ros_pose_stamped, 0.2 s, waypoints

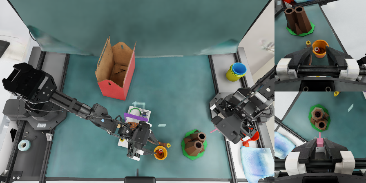R -137 -305 229, -13 18 -97, 76 64 1, 15. L -197 -65 121, -29 -79 -54, -94 35 -1, 33. Camera -304 -1 906, 42 1 -91, 0 -100 -1
right_pose: {position: {x: -0.1371, y: -0.3046, z: 0.2295}, orientation: {x: -0.418, y: -0.901, z: -0.054, w: 0.100}}
right_gripper: {position: 0.0151}
left_pose: {position: {x: -0.1973, y: -0.0650, z: 0.1209}, orientation: {x: 0.497, y: -0.723, z: 0.277, w: 0.392}}
left_gripper: {position: 0.0325}

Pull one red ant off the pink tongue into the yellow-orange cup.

right_pose: {position: {x: -0.1403, y: -0.3052, z: 0.2228}, orientation: {x: -0.415, y: -0.905, z: -0.044, w: 0.086}}
right_gripper: {position: 0.0000}
left_pose: {position: {x: -0.1946, y: -0.0578, z: 0.1297}, orientation: {x: 0.497, y: -0.720, z: 0.279, w: 0.397}}
left_gripper: {position: 0.0344}
